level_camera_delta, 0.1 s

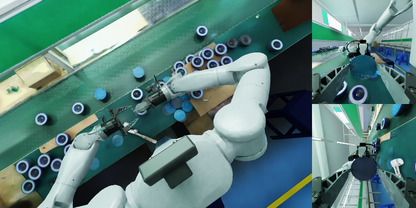R -99 742 91, -84 1 -54, 0 100 1, 65. L -112 741 82, 84 1 55, 55 0 -84, 65. Camera 908, -1 99 17, 100 1 0

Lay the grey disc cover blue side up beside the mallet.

R500500500500500500496 L500500500500500500493
